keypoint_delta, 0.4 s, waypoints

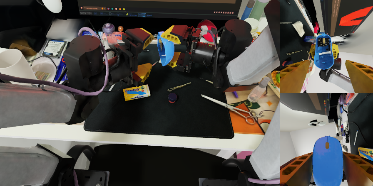R 54 381 435, -93 0 36, -5 99 -13, 58. L 7 359 382, 76 12 64, 6 -99 12, 86. Camera 544, -3 81 58, 100 4 0

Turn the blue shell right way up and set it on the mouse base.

R451489495472551420508534469 L369496461483601529465564453
